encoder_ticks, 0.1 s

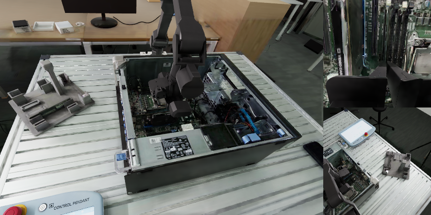R joints 37 124 102 -67 5 84, 344 239 72, 6 -6 -100, -73 -68 0, 0. Camera 710 349 483, -63 -24 -74, -47 87 13
2465,3455,3204,1281,2103,3002,0

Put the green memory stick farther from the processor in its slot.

2470,3459,3201,1289,2127,3012,0
